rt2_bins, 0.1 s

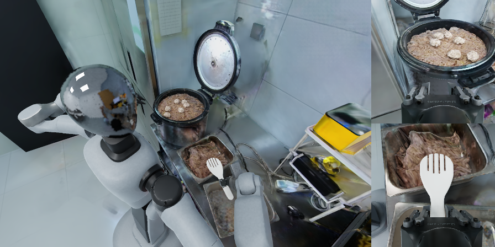R 328 -277 132, 25 42 -87, 86 -51 0, 32. L 341 410 310, 65 -46 -61, -58 -81 -1, 39. Camera -105 -402 1019, 50 47 -73, 68 -73 0

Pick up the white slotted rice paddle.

0 137 149 126 126 131 140 255 134 119 130 127 128 126 230
